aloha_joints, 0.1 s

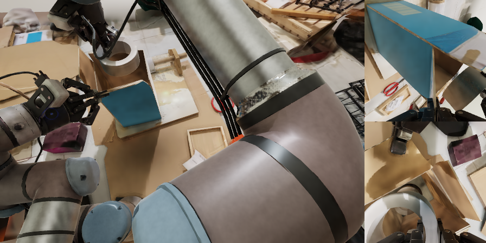R joints 123 -70 60 -86 -85 47, 471 265 393, 5 13 -99, 24 96 14, 21. L joints 99 -131 143 -155 -126 78, 335 246 365, 73 -49 -48, 65 28 70, 3. Camera 72 -1 760, 42 4 -91, 4 -100 -3
[1.728, -2.283, 2.498, -2.713, -2.206, 1.360, 0.03, 2.139, -1.228, 1.046, -1.498, -1.477, 0.822, 0.24]

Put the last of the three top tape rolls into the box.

[1.728, -2.283, 2.498, -2.713, -2.206, 1.360, 0.00, 2.139, -1.223, 1.131, -1.588, -1.476, 0.820, 0.00]
